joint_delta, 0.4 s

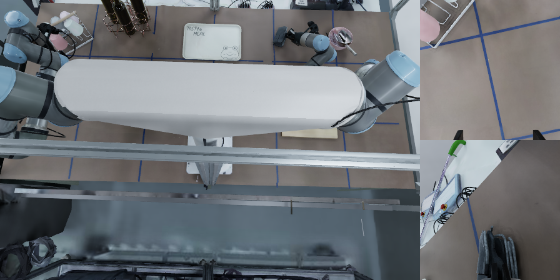R joints 58 -59 35 10 105 98, 753 -479 54, 64 37 -67, -30 -68 -66, 9. L joints -91 -79 -109 -81 -135 13, 405 798 270, -2 2 -100, -22 -98 -1, 88. Camera -272 -8 1422, 23 1 -97, 2 -100 0

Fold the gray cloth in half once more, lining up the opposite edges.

R503486521481504489515
